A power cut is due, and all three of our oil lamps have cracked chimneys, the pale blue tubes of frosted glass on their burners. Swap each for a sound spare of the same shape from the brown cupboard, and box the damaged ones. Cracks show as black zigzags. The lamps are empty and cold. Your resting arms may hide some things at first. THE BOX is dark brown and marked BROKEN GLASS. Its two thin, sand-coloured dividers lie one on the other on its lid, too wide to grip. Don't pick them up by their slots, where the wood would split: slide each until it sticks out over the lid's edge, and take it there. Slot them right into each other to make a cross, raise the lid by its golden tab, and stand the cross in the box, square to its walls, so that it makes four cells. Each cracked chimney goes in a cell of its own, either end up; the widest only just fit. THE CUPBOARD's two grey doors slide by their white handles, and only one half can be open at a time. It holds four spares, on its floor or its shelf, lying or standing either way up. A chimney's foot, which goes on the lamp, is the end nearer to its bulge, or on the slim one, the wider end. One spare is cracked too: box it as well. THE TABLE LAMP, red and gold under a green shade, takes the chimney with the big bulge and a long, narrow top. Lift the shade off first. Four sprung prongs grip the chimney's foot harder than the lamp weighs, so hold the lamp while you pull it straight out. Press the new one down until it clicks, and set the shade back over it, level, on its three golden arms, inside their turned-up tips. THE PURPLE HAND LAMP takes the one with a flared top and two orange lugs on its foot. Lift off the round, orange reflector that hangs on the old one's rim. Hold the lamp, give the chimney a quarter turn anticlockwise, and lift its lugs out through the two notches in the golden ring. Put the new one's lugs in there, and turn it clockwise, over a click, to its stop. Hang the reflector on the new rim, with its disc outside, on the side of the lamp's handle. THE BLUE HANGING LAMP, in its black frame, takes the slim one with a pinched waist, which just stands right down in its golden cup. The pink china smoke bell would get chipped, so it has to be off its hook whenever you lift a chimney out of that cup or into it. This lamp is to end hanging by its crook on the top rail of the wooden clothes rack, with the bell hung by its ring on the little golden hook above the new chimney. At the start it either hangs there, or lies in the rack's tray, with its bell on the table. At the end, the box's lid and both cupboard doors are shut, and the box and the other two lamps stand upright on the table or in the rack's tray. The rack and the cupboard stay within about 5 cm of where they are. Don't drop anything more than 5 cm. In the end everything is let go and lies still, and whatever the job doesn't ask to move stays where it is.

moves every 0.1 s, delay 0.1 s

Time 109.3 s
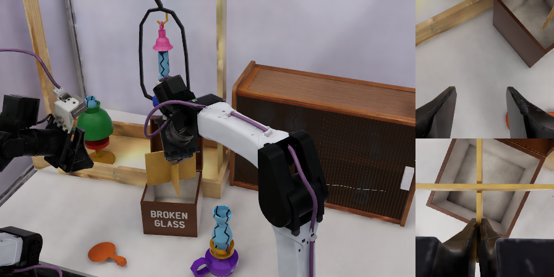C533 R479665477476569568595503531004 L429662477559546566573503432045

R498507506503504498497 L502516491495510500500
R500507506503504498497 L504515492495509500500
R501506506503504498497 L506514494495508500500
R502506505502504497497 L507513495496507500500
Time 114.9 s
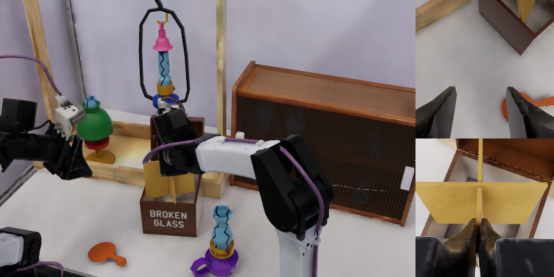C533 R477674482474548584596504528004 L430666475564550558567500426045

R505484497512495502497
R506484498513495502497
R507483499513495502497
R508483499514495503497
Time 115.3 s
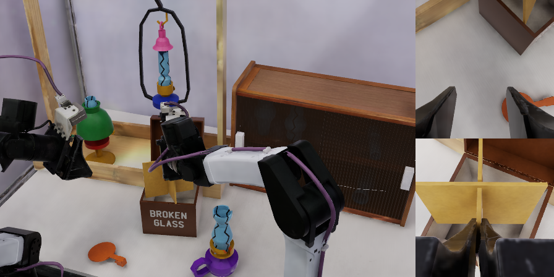C533 R477673480467539586594504534004 L430666475564550558567500426045

R508482499515495503497
R508482500515496503497
R508481501514496502497
R507482503511498501497
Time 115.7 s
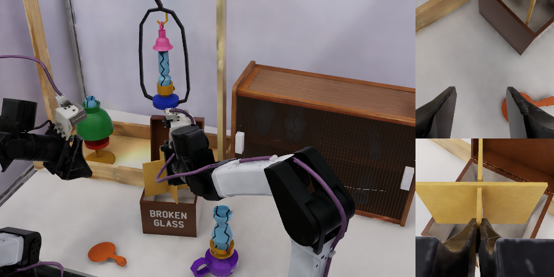C533 R478672479461529587592503540004 L430666475564550558567500426045

R506483504509500501497
R506484505507501501497
R505484504506501501497
R505484504505501501497
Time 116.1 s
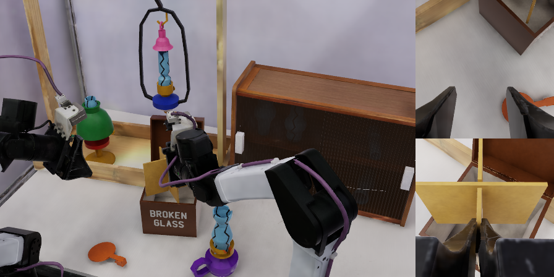C533 R478672479461527588591502541004 L429666475564550558567500426045

R505484504505501501497
R505484504505501502497
R503485503504501502497
R501489502503501502497
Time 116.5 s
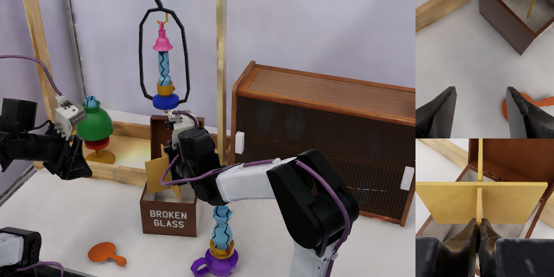C533 R480669480461524589592501540004 L429666475564550558567500426045

R499494501
hold
hold
hold
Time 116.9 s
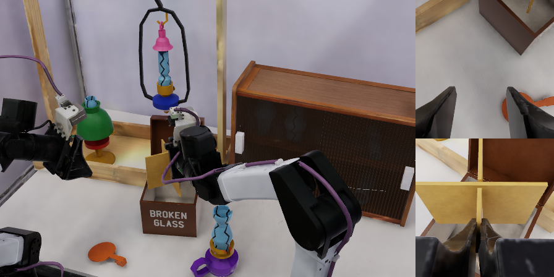C533 R480668480461523589592501540004 L429666475564550558567500426045

R500501500
R501503500
R502505500500500500497
R502507500
R502510499
R502513499
R502514499
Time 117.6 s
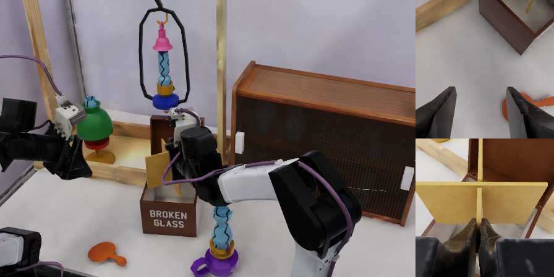C533 R480669480461522589592501540004 L429666475564550558567500426045

R502515500
R501516500
R501517501
R500519500
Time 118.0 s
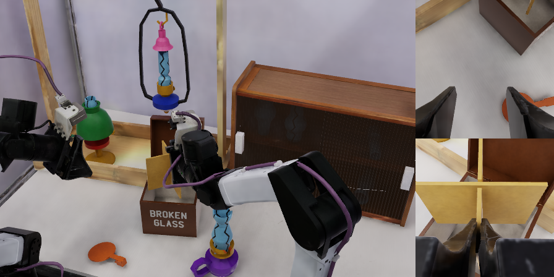C533 R480670480461521590592502540004 L429666475564550558567500426045

R499522500
R499522500497500498497
R499524500497502498497
R498524500497503498497
